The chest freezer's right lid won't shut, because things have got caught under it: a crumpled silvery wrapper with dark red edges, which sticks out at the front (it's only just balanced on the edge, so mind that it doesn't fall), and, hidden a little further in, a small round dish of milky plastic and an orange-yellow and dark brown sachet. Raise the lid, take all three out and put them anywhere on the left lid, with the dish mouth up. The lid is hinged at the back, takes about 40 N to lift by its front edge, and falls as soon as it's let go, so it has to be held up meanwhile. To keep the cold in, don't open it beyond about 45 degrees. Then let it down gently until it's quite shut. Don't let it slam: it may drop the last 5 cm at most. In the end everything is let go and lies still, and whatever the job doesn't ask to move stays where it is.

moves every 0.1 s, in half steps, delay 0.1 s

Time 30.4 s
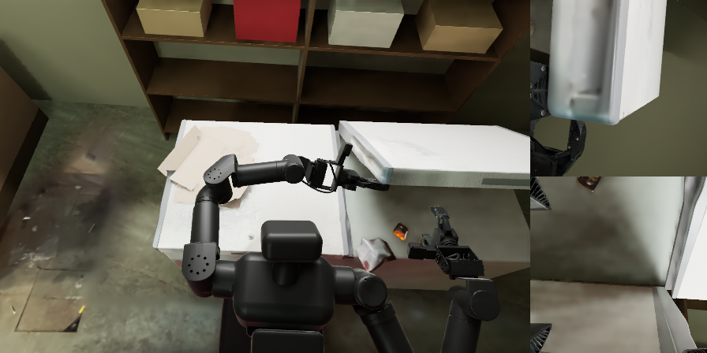C561 R647753353508557582497418557109e611738224 L612735372598513487499433426000e466729367

R491534481500504502500 L497474535501492494500
R491536481502502502500 L497474535501492494500
R491536481 L497474535499492494500
R493536481500502502500 L497474535499492494500
R491534481502502502500 L497474535501492494500
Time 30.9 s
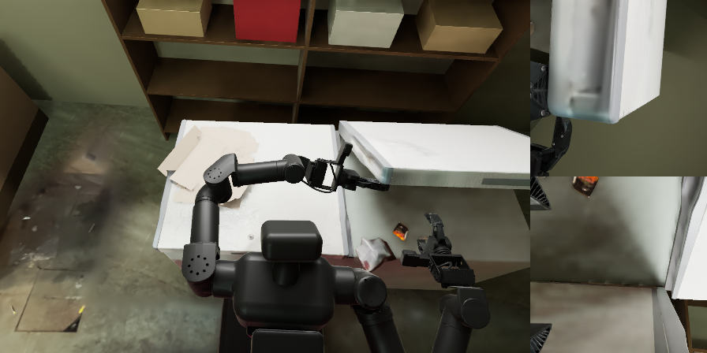C561 R645759349509554583498416555109e604741221 L612735372598513487499433426000e465728367

R491534481 L497474535501492494500e494484503
R494532483500504502500 L497474535501492494500e494482503
R494532483 L497474535501492494500
R489534481500502502500e472490486 L497474535501492494500
R491536481502502502500e471486484 L497474535501492494500
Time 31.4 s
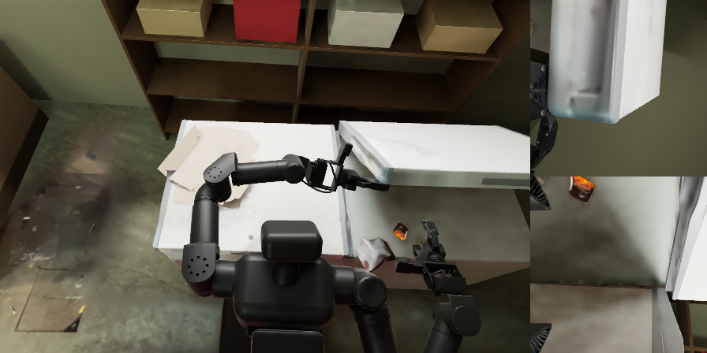C561 R643763346510551586499414551109e596744218 L612735372598513487499433426000e465726368

R491542477 L497474535499492494500
R491540477499502504500 L497474535499492494500
R491536479501502504500 L497474535501492494500
R495538478500504502500e476482487 L497474535501492494500
R495534480500504502500e482472486 L497474535501492494500
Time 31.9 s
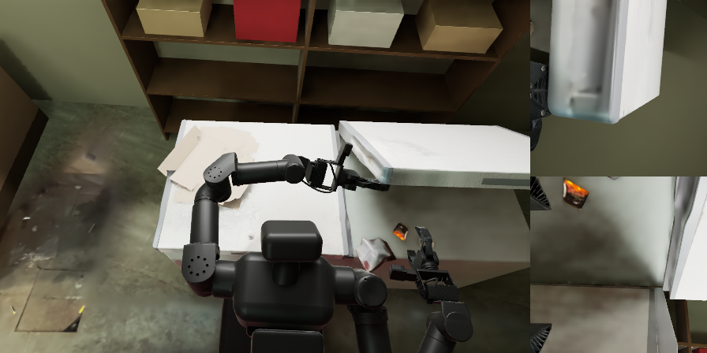C561 R640769343511547587500412548109e590742216 L612735372598513487499433426000e465726368

R491540477498502502500 L497474535501492494500
R491538479 L497474535501492494500
R493538479501502504500e484474488 L497474535501492494500e494484503
R493536479e488464488 L497474535501492494500e494482503
R492546473496504503500 L497474535501492494500
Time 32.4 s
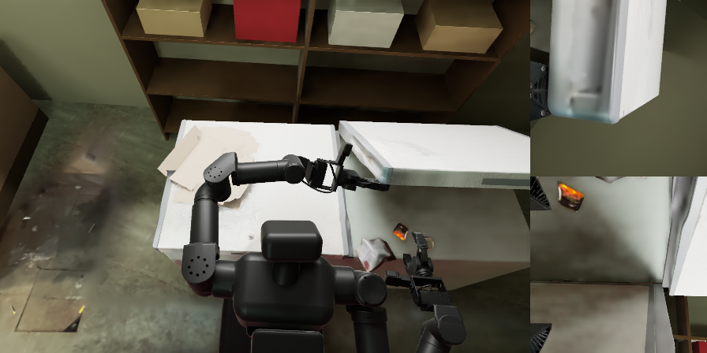C561 R638775339510545589501411545109e586738214 L612735372598513487499433426000e465726368

R492542475498504502500 L497474535501492494500
R491538477500504502500e491466491 L497474535501492494500
R493534481500502502500e505452489 L497474535501492494500
R487542478496500503500 L497474535501492494500
R491540477498502502500 L497474535501492494500
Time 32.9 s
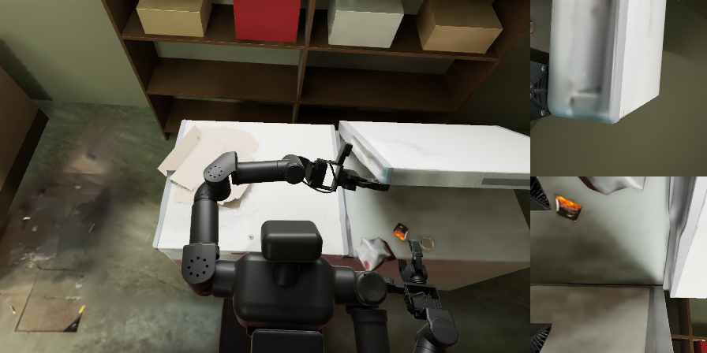C561 R636781336512542590501409542109e584732212 L612735372598512487499433426000e465725368

R491538477501504504500e499468494 L497474535501492494500
R491536479e509458495 L497474535501492494500
R486544474496500503500 L497474535501492494500
R488540475500502502500 L497474535501492494500
R492540475e508474497 L497474535501492494500
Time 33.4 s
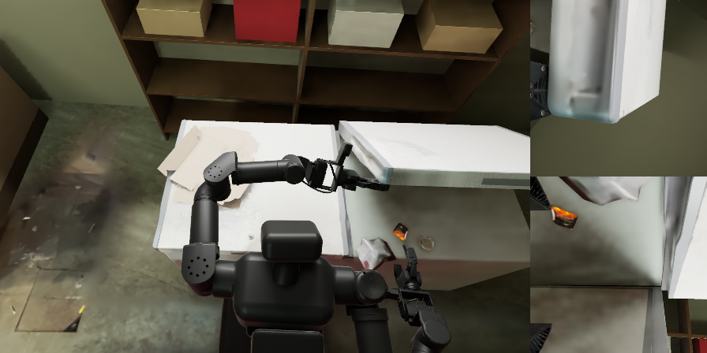C561 R634787332513539591502408539109e584727211 L612735372598512487499433426000e465725368

R491534481500502502500e522462499 L497474535501492494500
R486540476496500503500 L497474535501492494500
R488542475499502504500 L497474535501492494500
R490540475e514480502 L497474535501492494500
R491538479500504502500e525472503 L497474535501492494500e496484501
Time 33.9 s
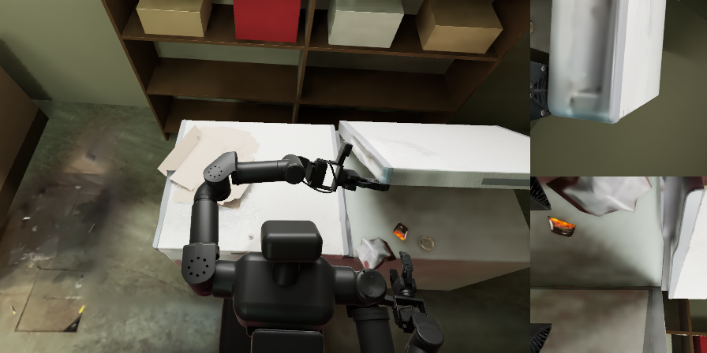C561 R632793329514535593504406535109e585724211 L612735372598512487499433426000e465724368

R486542476 L497474535501492494500e496484501
R484542474498502502500 L497474535501492496500
R488538475e521486503 L497474535499492494500
R491536479500502502500e533480507 L497474535501492494500
R487542480 L497474535501492494500
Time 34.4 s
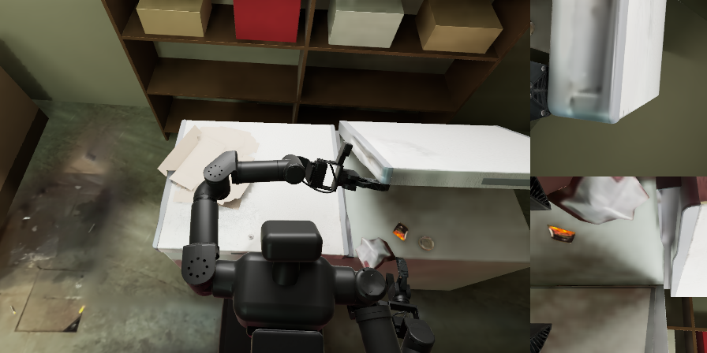C561 R630798326515532594504405532109e590721211 L612735372598513487499433426000e465723368

R489544479498500502500 L497474535501492494500
R492540483502502502500e527504508 L497474535501492494500
R490540485e534502509 L497474535501492494500
R483544482498500502500 L497474535501492494500
R487542482500500502500 L497474535501492494500
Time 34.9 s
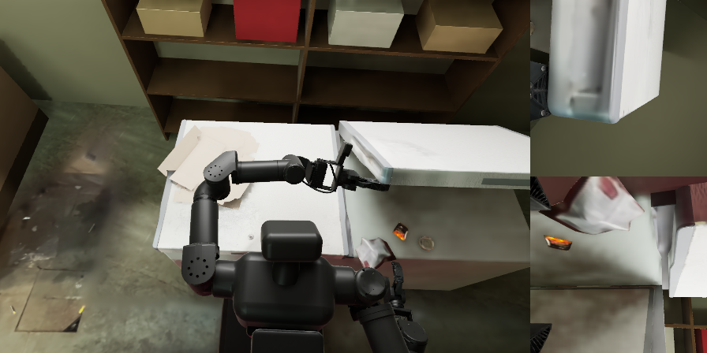C561 R628806323515529594504404529109e596722213 L612735372598513487499433426000e465723368

R492542485502500502500e519518507 L497474535501492494500
R490538487e523512509 L497474535501492494500
R488540488500500500500 L497474535501492494500
R488538488 L497474535501492494500
R490540489502500500500 L497474535501492494500
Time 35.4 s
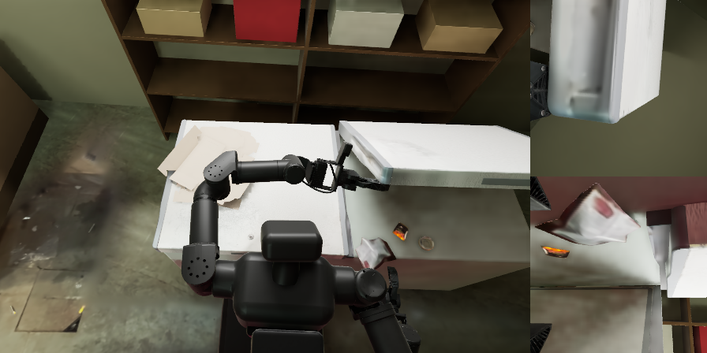C561 R626813321516525595504403525109e599727215 L612735372598513487499433426000e465723368

R493540491502500500500e516526510 L497474535501492494500
R491542491502500502500e518526512 L497474535501492494500
R487542492502500502500 L497474535499492494500
R488542490 L497474535499492494500
R491538491500500500500 L497474535501492494500
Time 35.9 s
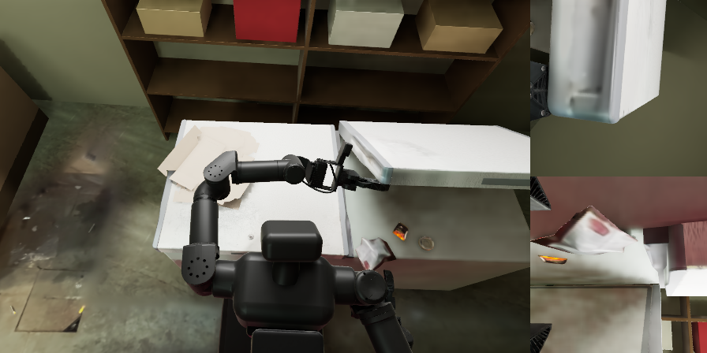C561 R625820321516521597504402520109e600734217 L612735372598513487499432426000e465723368

R495526491 L497474535501492494500
R493526493500500500500 L497474535501492494500
R491526491 L497474535501492494500
R491530491500500500500e507518509 L497474535501492494500
R493528491e507516509 L497474535501492494500
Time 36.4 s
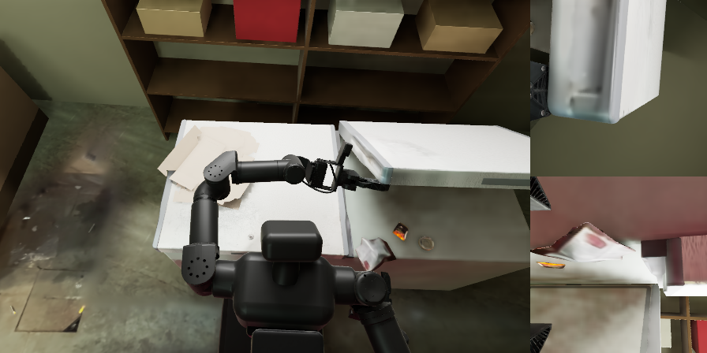C561 R624824320517517597503402517109e600739218 L612735372598513487499433426000e465723368

R491528493498500502500 L497474535501492494500
R493524493500500502500 L497474535501492494500
R493522493 L497474535501492494500
R491522491 L497474535501492494500
R491520491498498500500 L497474535501492494500
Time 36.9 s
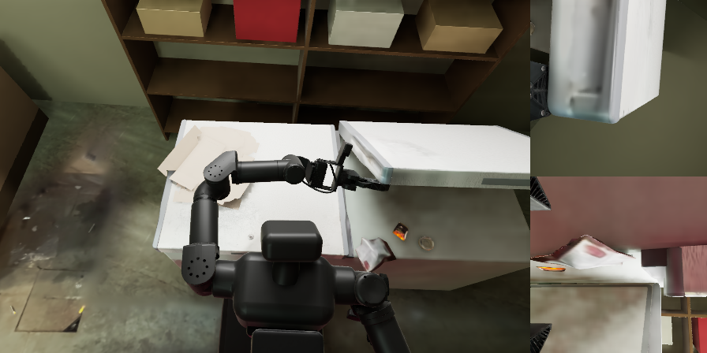C561 R624827320517516597503401515109e601743220 L612735372598513487499433426000e465723368

R491520493 L497474535501492494500
R493520493 L497474535501492494500e496486501
R493518493498500500500 L497474535501492494500e496486501
R493518493 L497474535501494496500
R491518493 L497474535499494494500
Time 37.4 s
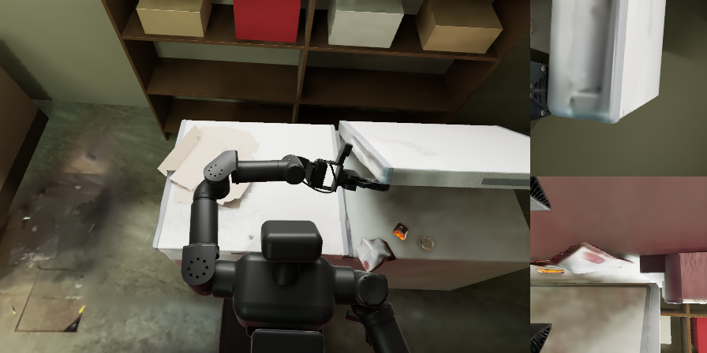C561 R623829320516514598503401514109e600745220 L612735372598513487499433426000e465722368

R493516491498500500500 L497474535501492494500
R493516491 L497474535501492494500
R493516493 L497474535501492494500
R493516493e507504505 L497474535501492494500
R493516493498500500500e507504505 L497474535501492494500
